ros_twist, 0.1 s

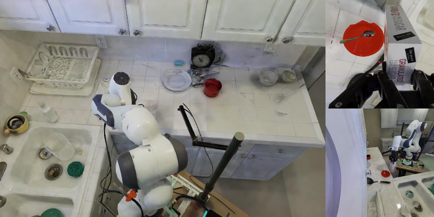R 449 -269 258, 37 -1 -93, 50 85 19, 36. Camera -198 147 1307, 33 -45 -83, -80 -59 0

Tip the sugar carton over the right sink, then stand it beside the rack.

twist: {linear: {x: 0.183, y: 0.190, z: -0.005}, angular: {x: 0.37, y: -0.18, z: 0.20}}
gripper: {position: 0.000}
